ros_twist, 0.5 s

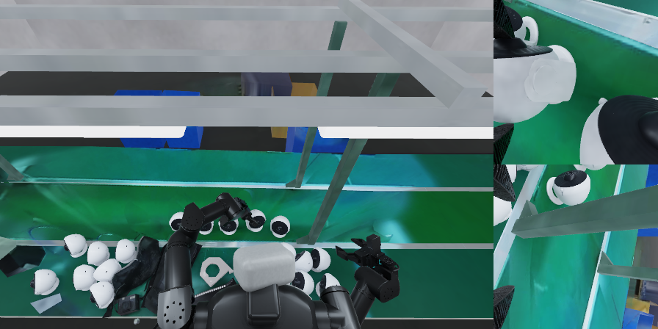R 379 -441 221, 75 32 -58, 38 -93 -2, 92. L 588 -14 102, 22 -45 -87, 89 45 -2, 90. Camera -123 45 1314, 69 -1 -73, -1 -100 1

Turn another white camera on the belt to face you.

right_twist: {linear: {x: 0.000, y: 0.000, z: 0.000}, angular: {x: 0.00, y: 0.00, z: 0.00}}
right_gripper: {position: 0.092}
left_twist: {linear: {x: -0.009, y: 0.000, z: -0.052}, angular: {x: -0.01, y: -0.01, z: -0.54}}
left_gripper: {position: 0.068}
